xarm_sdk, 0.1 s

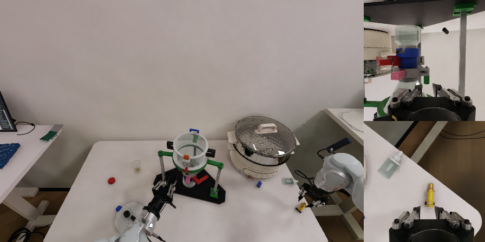R 449 -530 65, 7 -4 -100, -79 -62 -3, 30. L 522 38 173, 91 -41 0, 41 91 0, 22. Camera 100 -9 833, 76 2 -65, 2 -100 -1
right.set_servo_cartesian([449.4, -529.9, 65.4, -178.4, -4.4, -52.1])
right.set_gripper_position(283)
left.set_servo_cartesian([522.1, 37.7, 173.4, -47.1, 89.9, -71.5])
left.set_gripper_position(206)

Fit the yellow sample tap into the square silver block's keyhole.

right.set_servo_cartesian([454.8, -539.2, 66.9, -179.5, -3.5, -54.0])
right.set_gripper_position(293)
left.set_servo_cartesian([521.8, 37.4, 172.8, -77.6, 89.8, -102.0])
left.set_gripper_position(210)
